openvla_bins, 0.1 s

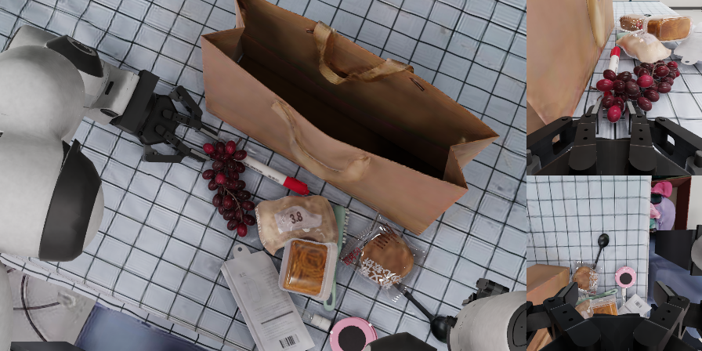R 233 199 1026, -1 20 98, -40 90 -18, 85. L -97 -50 1364, 81 42 40, -39 91 -17, 27. Camera 1350, 0 -19 -98

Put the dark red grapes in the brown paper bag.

128 128 128 128 128 128 255 128 128 128 128 128 128 74
